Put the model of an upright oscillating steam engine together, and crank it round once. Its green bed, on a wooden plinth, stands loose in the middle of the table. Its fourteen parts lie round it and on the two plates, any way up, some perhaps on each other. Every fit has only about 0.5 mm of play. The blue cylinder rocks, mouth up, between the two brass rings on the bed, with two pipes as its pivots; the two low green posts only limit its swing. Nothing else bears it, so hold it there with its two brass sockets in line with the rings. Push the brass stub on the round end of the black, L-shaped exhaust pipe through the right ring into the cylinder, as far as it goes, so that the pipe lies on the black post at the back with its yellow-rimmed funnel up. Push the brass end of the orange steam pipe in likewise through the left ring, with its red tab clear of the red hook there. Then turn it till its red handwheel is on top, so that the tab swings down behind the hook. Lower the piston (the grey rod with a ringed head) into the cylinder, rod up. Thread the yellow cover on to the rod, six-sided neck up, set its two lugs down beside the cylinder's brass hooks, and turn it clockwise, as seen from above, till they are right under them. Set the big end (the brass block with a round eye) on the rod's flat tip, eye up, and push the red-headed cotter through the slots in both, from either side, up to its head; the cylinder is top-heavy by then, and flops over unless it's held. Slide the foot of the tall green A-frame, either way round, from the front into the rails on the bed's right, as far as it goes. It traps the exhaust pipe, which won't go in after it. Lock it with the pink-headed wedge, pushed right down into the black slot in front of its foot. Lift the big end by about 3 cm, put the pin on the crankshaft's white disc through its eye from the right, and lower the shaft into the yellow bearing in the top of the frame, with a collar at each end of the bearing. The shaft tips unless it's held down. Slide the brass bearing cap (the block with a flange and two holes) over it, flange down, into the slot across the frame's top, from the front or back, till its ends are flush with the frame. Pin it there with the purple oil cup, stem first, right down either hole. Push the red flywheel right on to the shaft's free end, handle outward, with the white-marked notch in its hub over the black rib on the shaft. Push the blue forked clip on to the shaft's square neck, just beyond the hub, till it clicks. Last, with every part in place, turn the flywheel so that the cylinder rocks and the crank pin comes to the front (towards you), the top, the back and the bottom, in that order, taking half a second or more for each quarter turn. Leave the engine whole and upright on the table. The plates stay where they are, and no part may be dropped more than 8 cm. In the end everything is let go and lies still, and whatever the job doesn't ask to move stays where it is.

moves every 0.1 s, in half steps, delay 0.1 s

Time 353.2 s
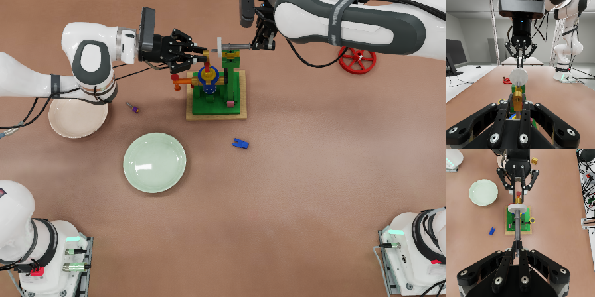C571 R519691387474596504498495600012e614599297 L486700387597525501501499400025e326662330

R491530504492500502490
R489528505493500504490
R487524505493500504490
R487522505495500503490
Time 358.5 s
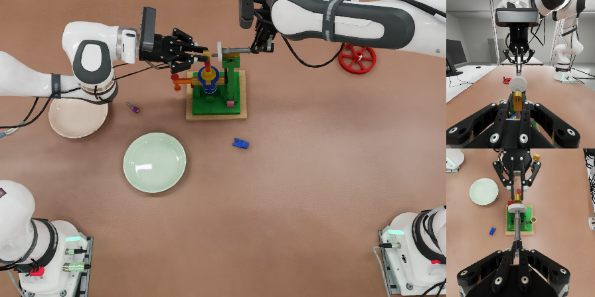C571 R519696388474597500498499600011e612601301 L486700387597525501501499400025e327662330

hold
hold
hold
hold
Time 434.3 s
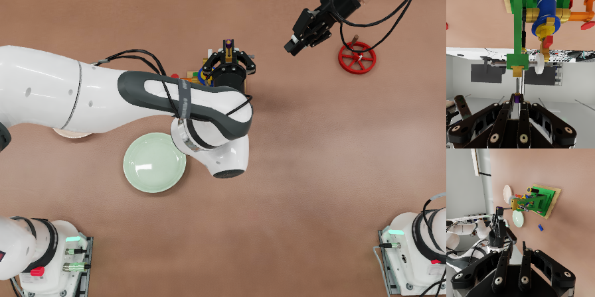C571 R538679375433561458559578520027e625597298 L501682384500510600400504499017e404607300

L502516501
L502514501
L503514503
L505512503
L505510505
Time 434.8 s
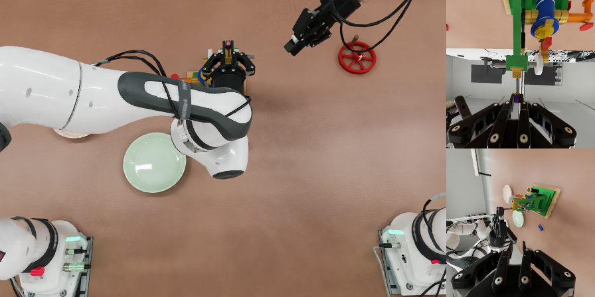C571 R538679375433561458559578520027e625597298 L501683384500510599400503499017e404607300

L505510505
L505510505
L505510505
L505510503
L507510502
L507508502
L505508503
L505504503
L502496501
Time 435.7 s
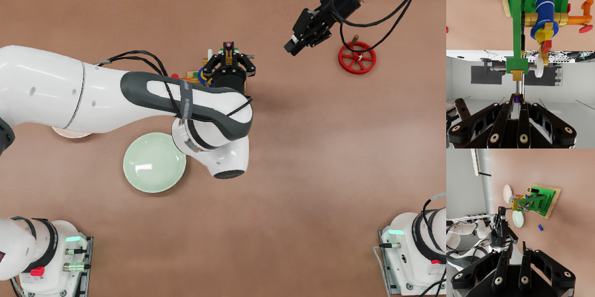C571 R538679375433561458559578520027e625597298 L501685384499511599400502499017e404608301

L502490501
L502486500
L500488500
L500492500
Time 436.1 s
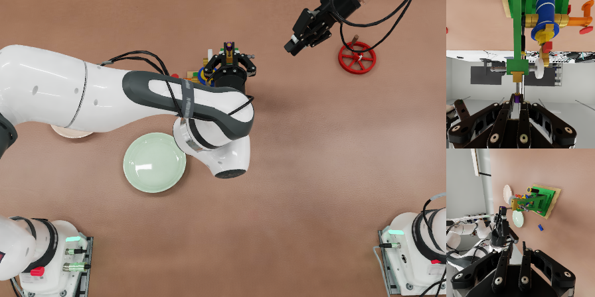C571 R538679375433561458559578520027e625597298 L502685385499511599400502499017e405608301

L500494498
L500494498
L500496498
L500496500
L500506500
L500516500
L500524500
L500532500
L500534500
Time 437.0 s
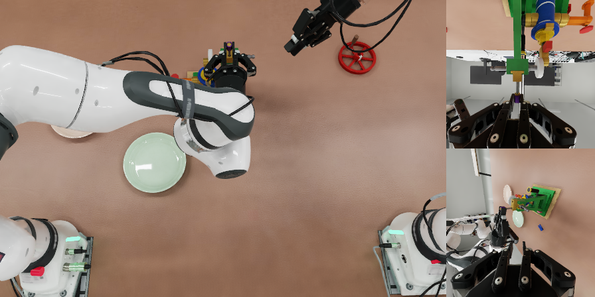C571 R538679375433561458559578520027e625597298 L502685385499511599400502498017e405609301

L502534500
L502532500
L502532501
L502528501
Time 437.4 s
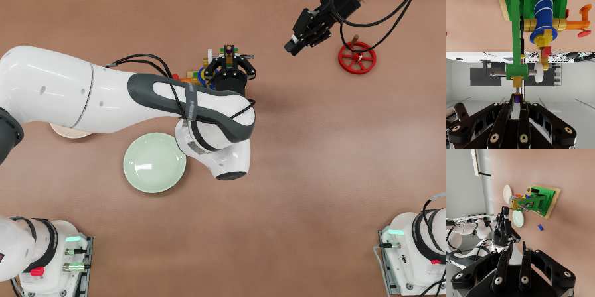C571 R538679375433561458559578520027e625597298 L501688384499511599400500499017e406610302

L502528501
L500526502
L500524502
L500524502
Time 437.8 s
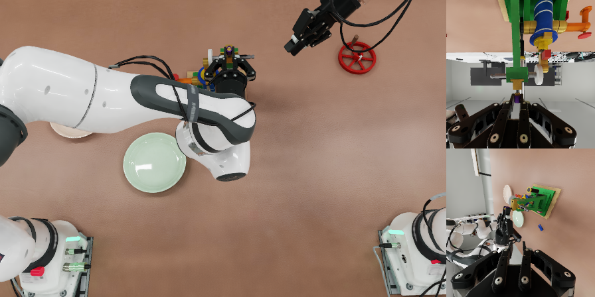C571 R538679375433561458559578520027e625597298 L502690384499510599400500499017e407611303

L500522502
L500522502
L500522502
L500522502
L502520500
L502512500
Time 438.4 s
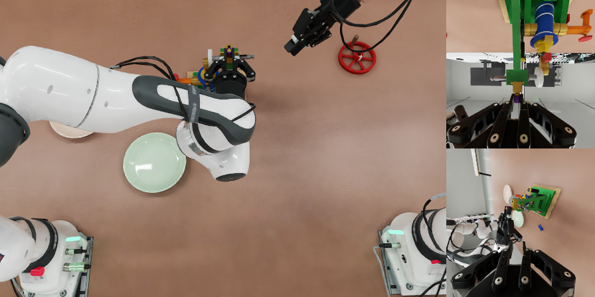C571 R538679375433561458559578520027e625597298 L502691385499511599400501499017e407611303

L502504500
L502504500
L502504500
L500504500
L500504500
L502504500
L502504500
L502504500
L502504500
L500504500
R515512511503500495525 L500504500498500500514
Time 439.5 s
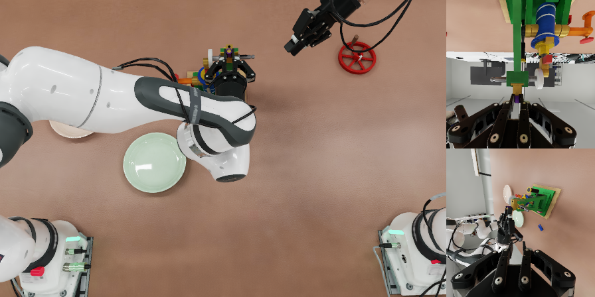C571 R538679375433561458559578520027e625597298 L502692385499510600400502499017e408612304

R532522521506500490525 L500504500498500500514
R562540542512502481523 L500504500498500500514
R583554559516504475511 L498500500500500500508
R606568578521506468500 L496490501
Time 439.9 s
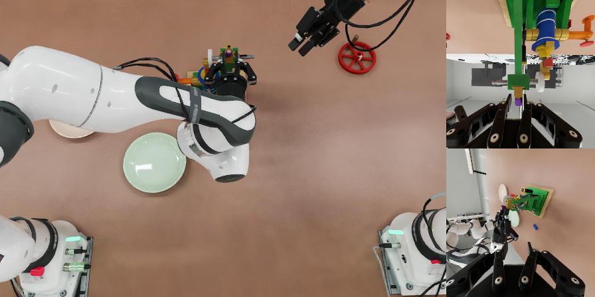C571 R544683377438567459564574523052e626598299 L502694385500512599400502500031e408612304

R620576589524506465500 L498484500
R627580594526506463500 L499480486
R627582596525506461500 L497478472
R627584594525506461500 L496474437
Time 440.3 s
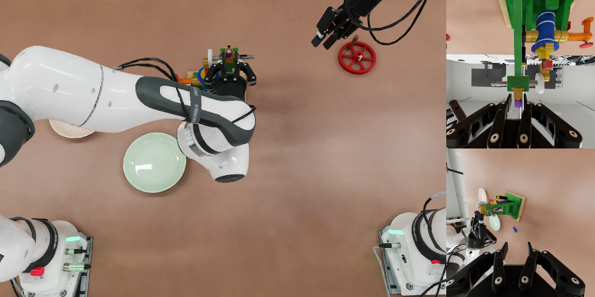C571 R564694390451582469577557529052e627599302 L502695384500512599400502500031e408612304

R624584592526504463500 L494470404
R622588591526504463500 L473442377492498502500
R622592591524504463500 L453410361483500504500
R620598589524504463500 L426362378474502504500
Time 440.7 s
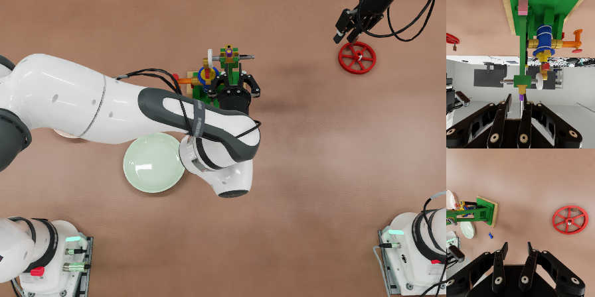C571 R585707403470593481588535533052e627601306 L504694373500515599400503500031e407609299

R617602588524504463500 L407332402469506508500
R577572561516502475500 L411356442480506509500
R571580558517502477500 L404364462486506510500
R575588561518502475500 L402384465482504511500
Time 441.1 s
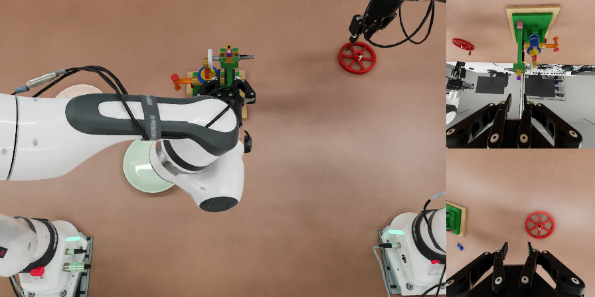C571 R602722414486599490593517534052e627605313 L499674359504533594400504502031e393595275

R573602560518502475500 L415410468480502511500
R564614550517500477500 L430414475485502508500
R537600532511500485500 L449444480493502506500
R515582517508500490500 L466476482495502505500
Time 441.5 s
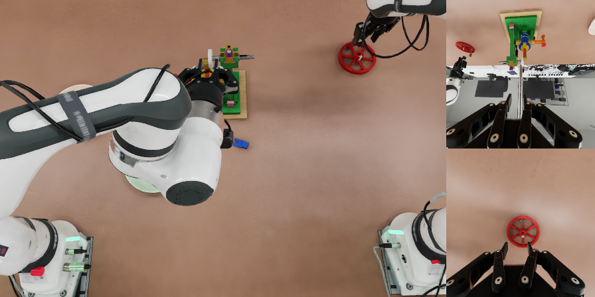C571 R614737422497600497594504533052e627610320 L489660356504542591400501504031e384593251

R502546510505498495500 L476500486495500505500
R498514509505498497500 L481510488495500505500
R498496509505498497500 L483508490495500505500
R500488508506498499500 L485504489
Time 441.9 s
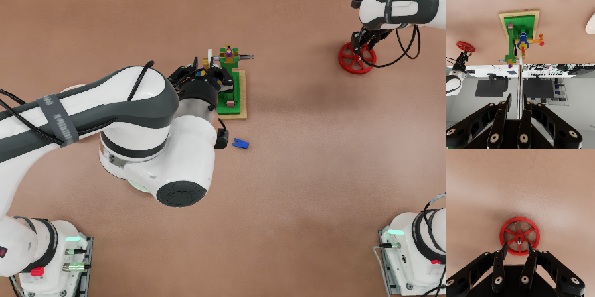C571 R615746423499600497594501533052e625615325 L488658355504543590400501504031e382593247

R499490504506498499500 L485498491
R500492502 L488494495
R500494500 L491492496
R499496496 L493494496
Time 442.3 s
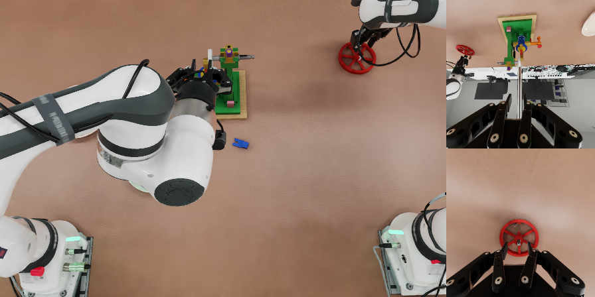C571 R615745424500600499594501533052e625615325 L486659354503545589400499504031e381593247

R500496494 L497498497
R502498491
R504498491
R504498491 L503504503
